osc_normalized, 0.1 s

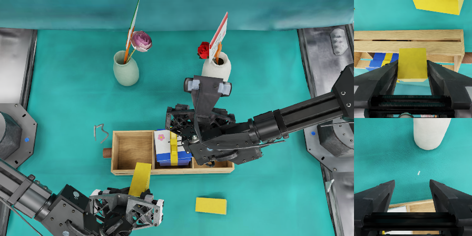R 39 -71 143, 66 -8 -75, -13 -99 -1, 50. L -156 77 123, 45 -21 -87, 17 97 -15, 36. Camera -222 0 827, 33 -2 -94, -1 -100 2

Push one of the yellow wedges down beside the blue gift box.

[0.072, -0.067, -0.006, -0.002, -0.182, 0.047, -0.44, 0.013, -0.027, 0.013, -0.152, -0.039, 0.214, 0.33]
